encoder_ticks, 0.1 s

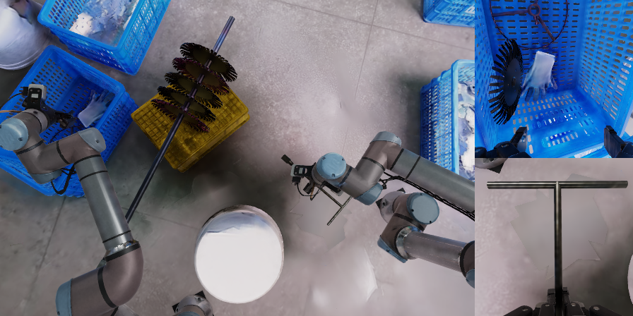R joints 120 -101 117 -103 -88 8, 262 -167 195, -7 -1 -100, -37 93 2, 10. L joints 87 -53 50 -119 -98 55, 877 525 350, 52 -18 -84, 76 54 36, 87. Camera 278 141 1463, 15 -7 -99, -44 -90 0
3409,903,3383,878,1042,2143,10,3037,1444,2619,690,932,2673,87

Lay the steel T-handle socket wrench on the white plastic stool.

3570,1017,3209,941,1048,2293,0,3037,1444,2619,690,932,2673,87
